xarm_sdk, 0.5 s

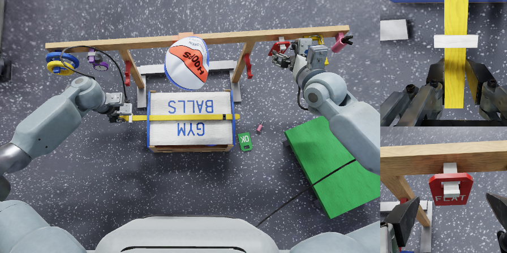R 622 -330 408, 76 6 -64, 8 -100 0, 77. L 446 274 168, 0 -16 -99, -100 -2 0, 22. Camera 155 -8 1213, 24 1 -97, 0 -100 -1
right.set_servo_cartesian([621.7, -330.2, 408.0, 179.7, -50.0, 4.6])
right.set_gripper_position(649)
left.set_servo_cartesian([445.8, 274.2, 167.8, 179.9, -9.2, -88.8])
left.set_gripper_position(185)

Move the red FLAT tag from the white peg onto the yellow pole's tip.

right.set_servo_cartesian([621.5, -330.1, 408.0, 179.7, -50.0, 4.7])
right.set_gripper_position(650)
left.set_servo_cartesian([447.4, 232.4, 169.1, 180.1, -9.4, -89.2])
left.set_gripper_position(71)
